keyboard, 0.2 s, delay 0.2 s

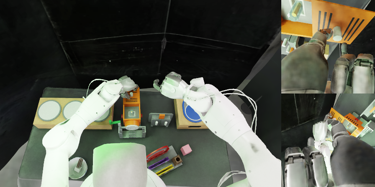R 123 782 481, -13 63 76, 88 42 -21, 46, tips -52 -67 200, -49 -123 200, -26 -78 97, -6 -80 91, 13 -87 80. L -32 1049 571, 9 98 15, 50 -17 85, 35, tips -47 75 196, -46 118 196, -25 78 97, -4 81 92, 15 85 82. Camera 1220, 2 88 48, 100 -2 0

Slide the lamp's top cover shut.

R> z2 L> x35 thumb 5 9 -3 index 4 -11 -4
